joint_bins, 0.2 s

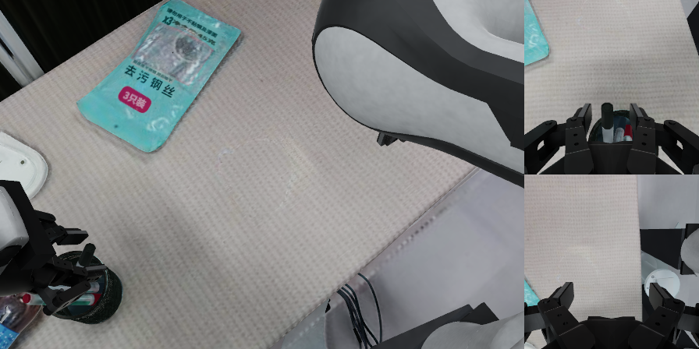R joints 0 -40 0 -154 0 111 46, 318 -252 288, -6 0 -100, -100 2 6, 85. L joints -21 -2 8 -150 -51 141 78, 407 90 131, -2 -50 -87, -100 4 0, 44. Camera 144 1 790, 31 -22 -92, -58 -82 0

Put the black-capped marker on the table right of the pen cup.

128 128 128 128 128 128 128 255 128 129 128 129 128 128 128 131
